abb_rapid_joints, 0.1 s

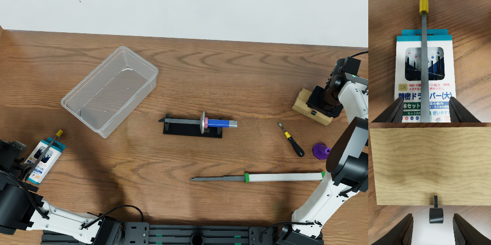R joints -18 120 91 -46 3 10, 431 -401 80, 24 -12 -96, -48 -88 -1, 35. L joints 72 116 77 -58 37 101, 195 545 79, 56 -25 -79, -44 -90 -2, 40. Camera -23 57 933, 41 0 -91, 4 -100 2
T_ROB_R: MoveAbsJ [-17.7,120.3,91.1,-46.3,2.9,9.8], vmax, fine, tool0;
T_ROB_R: g_MoveTo 34.8;
T_ROB_L: MoveAbsJ [72.1,115.5,76.9,-57.6,36.7,101.4], vmax, fine, tool0;
T_ROB_L: g_MoveTo 40.1;

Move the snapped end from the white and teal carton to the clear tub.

T_ROB_R: MoveAbsJ [-18.0,121.8,87.9,-42.6,3.1,9.5], vmax, fine, tool0;
T_ROB_R: g_MoveTo 34.1;
T_ROB_L: MoveAbsJ [65.8,112.1,74.8,-52.7,22.6,92.1], vmax, fine, tool0;
T_ROB_L: g_MoveTo 39.9;
